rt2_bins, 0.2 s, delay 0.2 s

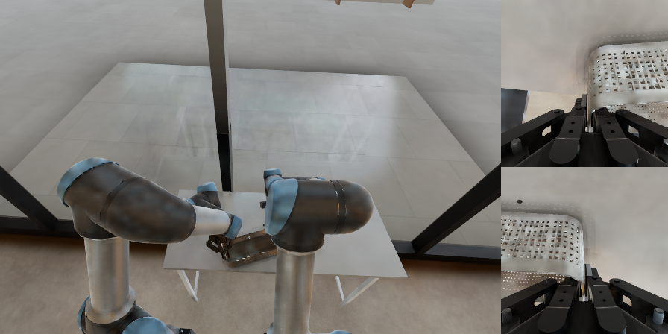R 413 -123 41, -66 -16 -74, 33 -94 -8, 4. L 331 100 41, -60 -29 -74, 36 -93 8, 3. Camera -68 2 1003, 68 2 -73, 5 -100 3

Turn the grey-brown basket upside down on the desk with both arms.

0 130 127 139 134 112 124 254 133 128 139 134 111 124 255
